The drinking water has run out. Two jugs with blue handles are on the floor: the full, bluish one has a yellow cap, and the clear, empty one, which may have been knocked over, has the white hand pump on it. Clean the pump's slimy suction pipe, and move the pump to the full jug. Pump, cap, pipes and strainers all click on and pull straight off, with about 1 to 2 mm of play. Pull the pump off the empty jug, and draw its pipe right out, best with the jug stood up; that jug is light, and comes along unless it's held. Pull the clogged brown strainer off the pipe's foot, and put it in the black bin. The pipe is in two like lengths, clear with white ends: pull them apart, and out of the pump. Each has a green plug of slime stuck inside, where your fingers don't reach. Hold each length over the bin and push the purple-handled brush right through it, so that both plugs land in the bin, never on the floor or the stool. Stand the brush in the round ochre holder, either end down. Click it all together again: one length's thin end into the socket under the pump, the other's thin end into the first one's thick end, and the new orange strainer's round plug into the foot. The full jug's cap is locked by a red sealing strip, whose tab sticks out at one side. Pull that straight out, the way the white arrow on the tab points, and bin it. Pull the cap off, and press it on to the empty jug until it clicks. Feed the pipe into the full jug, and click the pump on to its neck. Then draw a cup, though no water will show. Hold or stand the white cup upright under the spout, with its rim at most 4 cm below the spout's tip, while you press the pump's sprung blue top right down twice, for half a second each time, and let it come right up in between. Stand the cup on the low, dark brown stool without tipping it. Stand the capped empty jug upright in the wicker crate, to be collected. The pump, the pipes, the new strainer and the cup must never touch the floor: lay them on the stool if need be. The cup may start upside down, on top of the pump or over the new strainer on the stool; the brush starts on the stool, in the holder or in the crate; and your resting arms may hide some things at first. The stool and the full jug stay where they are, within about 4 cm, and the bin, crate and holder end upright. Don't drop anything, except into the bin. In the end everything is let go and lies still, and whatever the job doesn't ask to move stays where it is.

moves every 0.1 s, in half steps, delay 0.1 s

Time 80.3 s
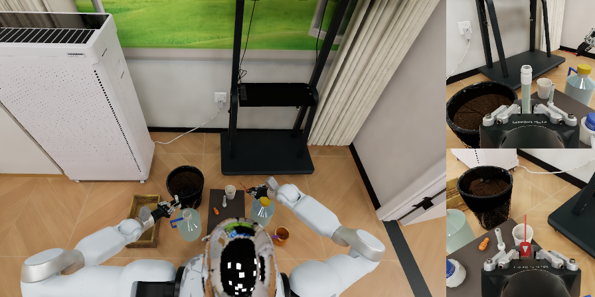C552 R537800411447573544564501577020e630724308 L450794391558543569577500436015e372699281

R358500538511496515490
R362502539511496515490
R362504537511496515490e421540554
R364506537511496513490
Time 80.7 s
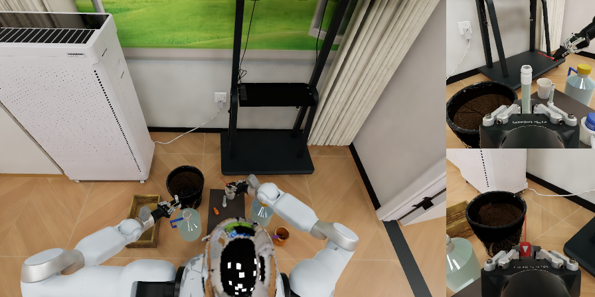C552 R509800420438562548562501578019e616735319 L450794391558543569577500436015e372699281

R364504537511496513490
R364498541511496513490
R364502541511496513490
R380500538511498511490e395528530
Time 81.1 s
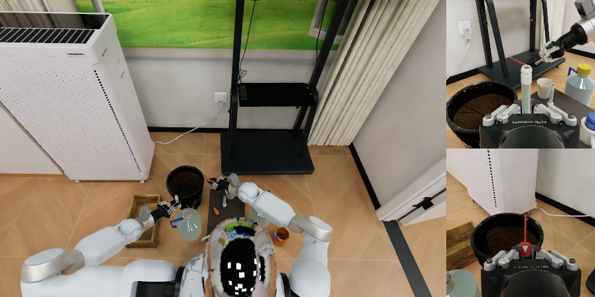C552 R481800427431551551560501580019e597742328 L450794391558543569577500436015e372699281

R398502531509498510490e405522523
R431502522504498508490
R457506512
R482504509
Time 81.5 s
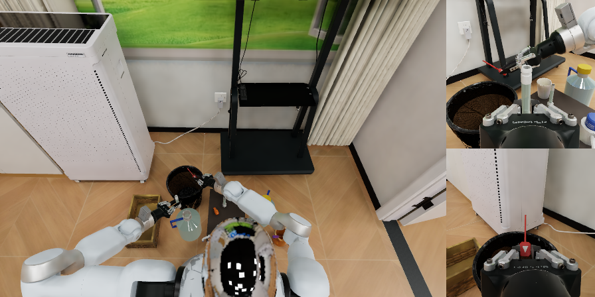C552 R463800433427544552558501581019e581746332 L450794391558543569577500436015e372699281

R492496504
R498496502
hold
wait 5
R500500500502500502528
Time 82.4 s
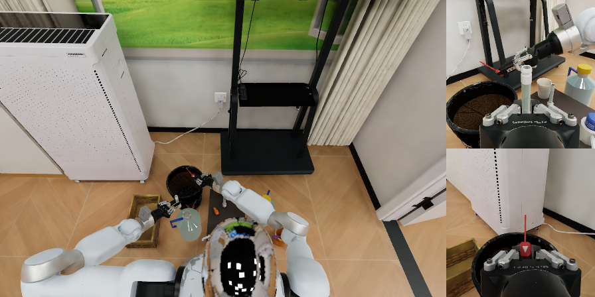C552 R461800434427544552558501581019e579745333 L450794391558543569577500436015e372699281

R500500500502500502528
R502504498500500500521
R502504496498500500506
R517504487500504500500 L520498503502496502490
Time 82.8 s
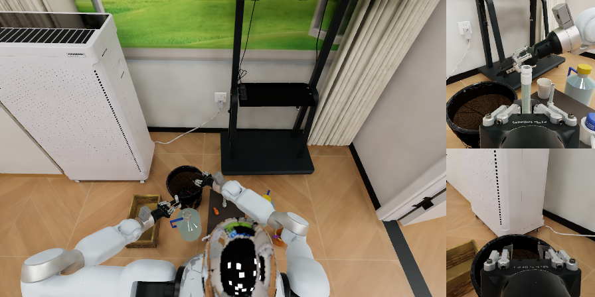C552 R461800434427543552558500581046e581746332 L450794391558543569577500436015e372700281

R533502480500508500500 L540496504506492502490
R570504458498516500500 L594492503510486503490
R595498441500522502500 L624494503514480507490
R606500426500522502500 L654484500518480503490
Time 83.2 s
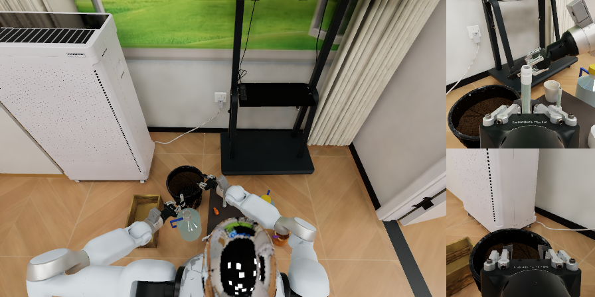C552 R475800428434543561567499574046e591748324 L463793394546540579583511446015e375710284

R604500422498522502500 L650486500518478505490
R604506424498522502500 L632488499514482503490
R606518424500522502500 L614490500512484501490e579632514
R593552433500520502500 L572496504508488504490e564596503
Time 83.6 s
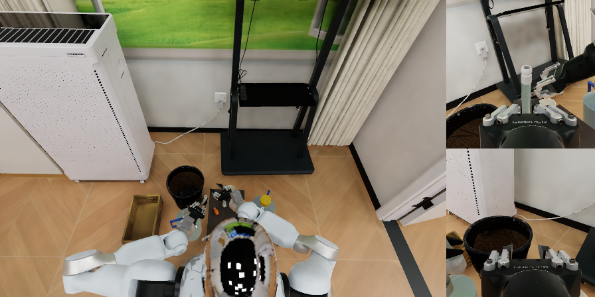C552 R494801415443543570578499563046e606751309 L486791395533532589589520459015e384731290

R579582442498518502500e524520417 L546500502504492500490
R562610455498514500500e498528434 L512498507504494502490
R552626467498512500500 L506500502
R541616476496510500500
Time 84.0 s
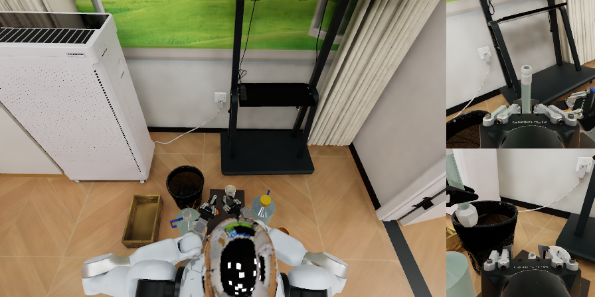C552 R509817406451542577584500554046e611754295 L495790396529529591591522464015e392743290

R529602476496506500500
R517568485
R511546489500502498500
R504518498
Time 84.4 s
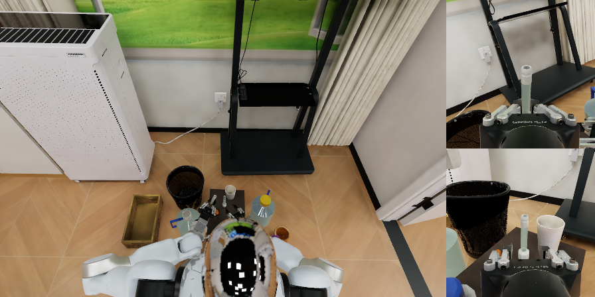C552 R515835402454543578586500550046e607758291 L494790396528529591591522465015e392743290

R500506498
hold
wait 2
R489508517
R478516533
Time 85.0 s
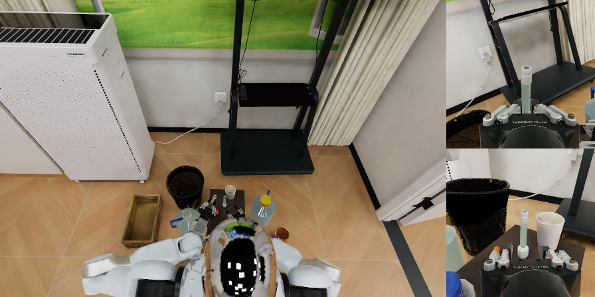C552 R515837402455543578586500550046e605759292 L494790396528529591591522465015e392743290

R467522556
R464526570500500502500
R471522560
R482514545
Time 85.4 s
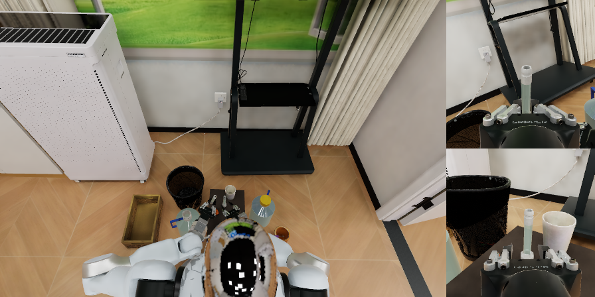C552 R508842412454543578586501551046e596762298 L494790396528529591591522465015e392743290

R493508526500502500460
R499500514500502500460
R500496506500500500471
R502496504500500500490
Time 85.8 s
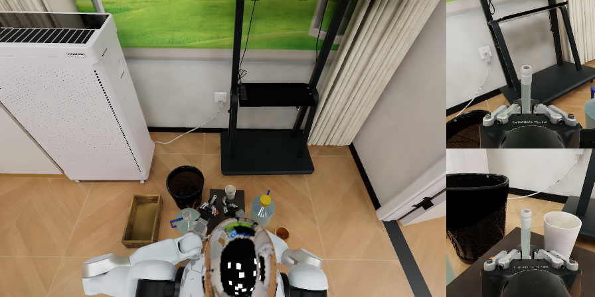C552 R506844415454543578586501550015e592762301 L494790396528529591591522465015e392743290

R502496504500500500492
R502496504500500500492
R502478504500500500492
R502460502
R481436491508490504490
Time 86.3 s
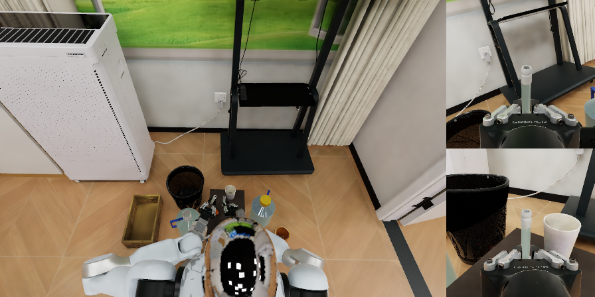C552 R506842415454544578586501550014e593762301 L494790396528529591591522465015e392743290

R463426478512478505490
R431434454521458509490
R411442439529444510490e510492507
R421464438524450507490e497496512
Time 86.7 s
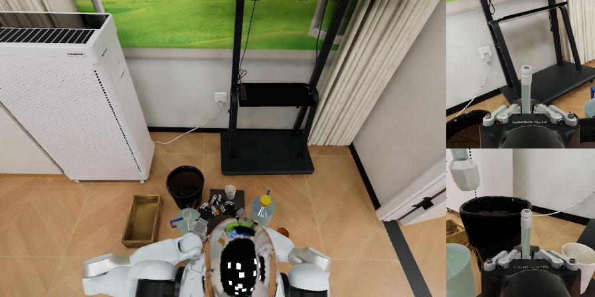C552 R495827409435531570573498569014e599759302 L494790396528529591591522465015e392743290

R437474451518458507490
R452478468514470505490
R473488485510484501490
R485496491504492500490
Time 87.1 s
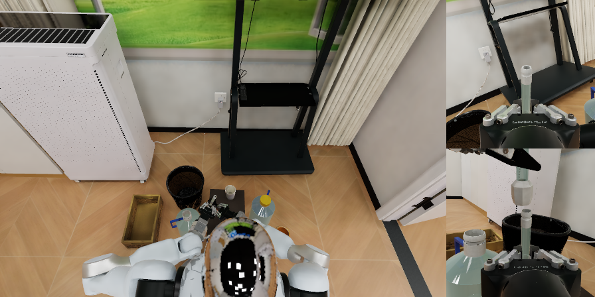C552 R484822400417520553552490585014e598758305 L494790396528529591591522465015e392743290

R492500494
R496500498
R496500498
R496500498
hold
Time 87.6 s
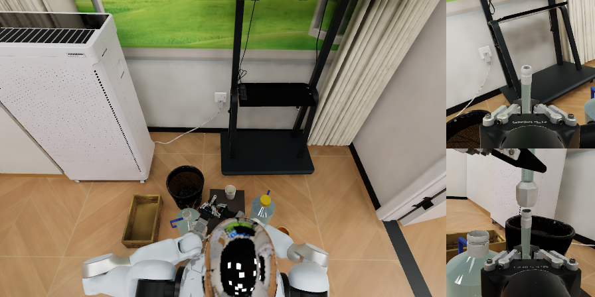C552 R483821400417519552551490586014e598758306 L494790396528529591591522465015e392743290

hold
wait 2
R504490496
R508480494500500502490
R510472493
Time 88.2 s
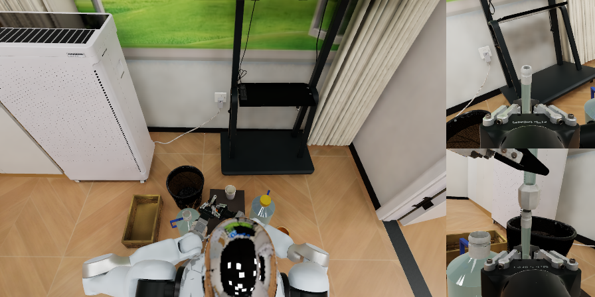C552 R482820399416519551550490586014e598758305 L494790396528529591591522465015e392743290

R512470493
R508462498
R504450502 L496506500
R502454504
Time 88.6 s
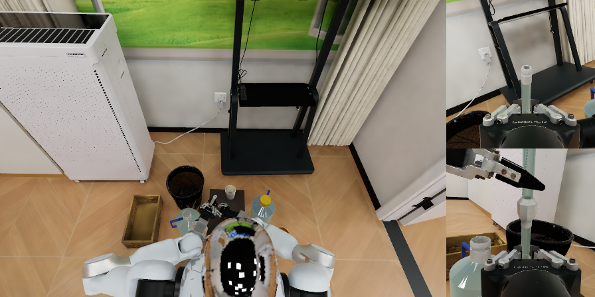C552 R485815398416520551550490586014e603756304 L495790396528529591591522465015e392743290

R503456510
R503470512
R499472512 L500504498
R496486508 L498508498
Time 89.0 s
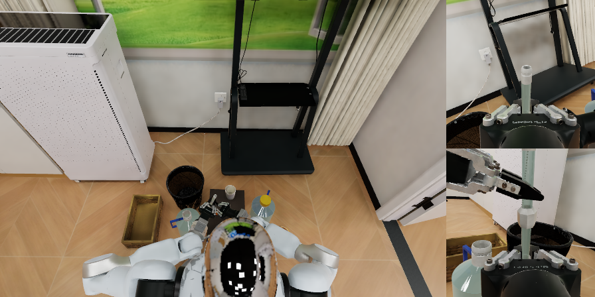C552 R485812397416521550550491586014e605754304 L495789396528528592591522465015e392743290

R496496504 L498508498
R496502502 L498508498
R496510498 L500508496
R498506498 L500504498
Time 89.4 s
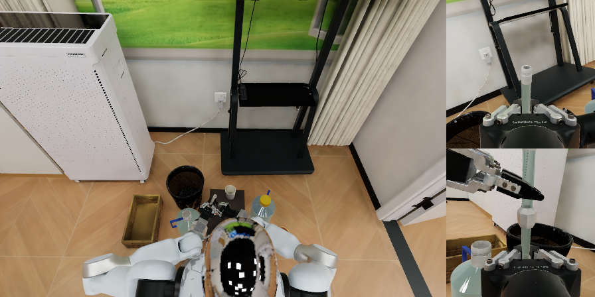C552 R485813398416520551550490586014e604755304 L494790396528529592591522465015e392743290

hold
hold
hold
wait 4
R500498500500500500526
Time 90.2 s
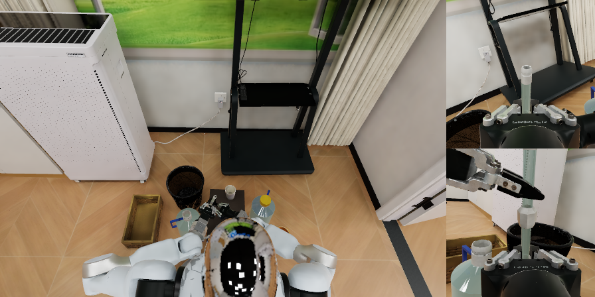C552 R484814397416519551550490586014e604755303 L494791396528529591591522465015e392743290

R500498500500500500526
R517496489500500500521
R537496478500500500506
R562502467494504496500
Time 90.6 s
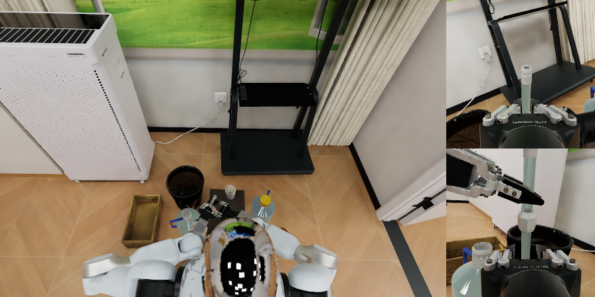C552 R486812396416518551550490586038e606754302 L495791395528530591591522465015e392743290

R574506458489508491500
R551526471475518479500
R523548489460526472500
R498546496456530468505 L495494516492496492490
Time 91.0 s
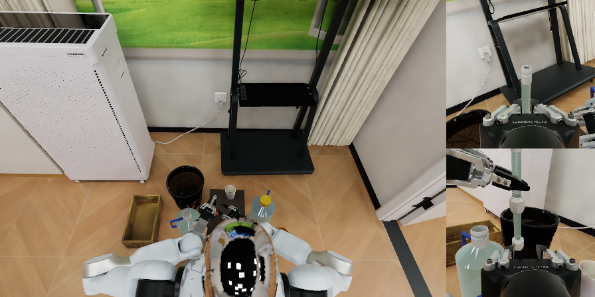C552 R499817392426535557559496581039e614751296 L495791395528530591591522465015e392743291

R500552502454534464505e456530508 L492488532483494485490
R490544503454532466506e431542522 L484464569470488472490
R494548506454534468500 L477454593458480460490
R496544508460530470500 L474432612460478456490
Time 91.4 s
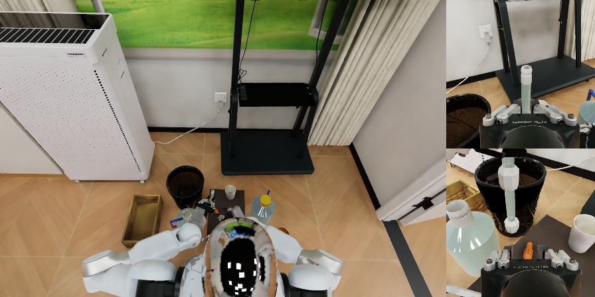C552 R501830391455572553578503563044e606755300 L493791402528545585595500469015e393743294

R499538514467526474500e442478607 L476434613458478454490
R501526514479516481500 L466440618456476456490e543518564
R507512520491506484500 L464440620454476456490e550510579
R504510502494502492500e494474542 L466450606460478462490
